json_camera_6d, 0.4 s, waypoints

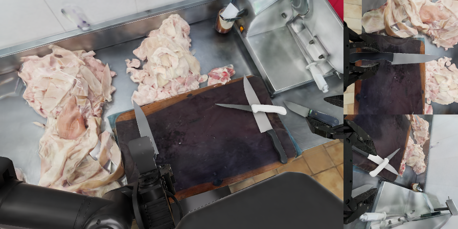R 441 -24 676, -53 -37 76, 76 -62 23, 95. L -49 171 640, -9 0 100, 95 -30 9, 31. Camera 807, 0 -32 -95
{"right": {"position": [0.441, -0.024, 0.676], "rotation": [-0.385, -0.695, -0.607, 0.756, -0.615, 0.225], "gripper": 0.095}, "left": {"position": [-0.049, 0.171, 0.640], "rotation": [-0.302, -0.953, -0.024, 0.949, -0.303, 0.087], "gripper": 0.031}}

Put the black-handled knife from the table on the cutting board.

{"right": {"position": [0.441, -0.024, 0.676], "rotation": [-0.385, -0.695, -0.607, 0.756, -0.615, 0.225], "gripper": 0.095}, "left": {"position": [0.003, 0.195, 0.676], "rotation": [-0.293, -0.956, -0.011, 0.952, -0.293, 0.093], "gripper": 0.000}}
